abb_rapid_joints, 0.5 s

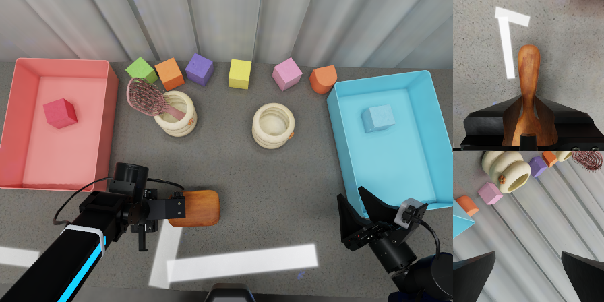R joints -17 84 18 50 -43 23, 352 -228 229, 86 46 -22, -25 75 61, 76. L joints -8 114 59 -32 4 79, 321 198 73, 2 -7 -100, 100 7 2, 20. Camera 308 6 855, 20 2 -98, 2 -100 -2
T_ROB_R: MoveAbsJ [-17.2,83.9,17.5,49.7,-43.0,23.3], vmax, fine, tool0;
T_ROB_R: g_MoveTo 75.6;
T_ROB_L: MoveAbsJ [-7.7,113.7,58.8,-32.1,3.8,78.9], vmax, fine, tool0;
T_ROB_L: g_MoveTo 20.3;

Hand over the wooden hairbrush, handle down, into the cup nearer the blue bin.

T_ROB_R: MoveAbsJ [-1.1,86.8,18.7,54.5,-27.8,29.6], vmax, fine, tool0;
T_ROB_R: g_MoveTo 76.4;
T_ROB_L: MoveAbsJ [-9.5,115.3,68.1,-32.7,18.3,69.3], vmax, fine, tool0;
T_ROB_L: g_MoveTo 0.0;
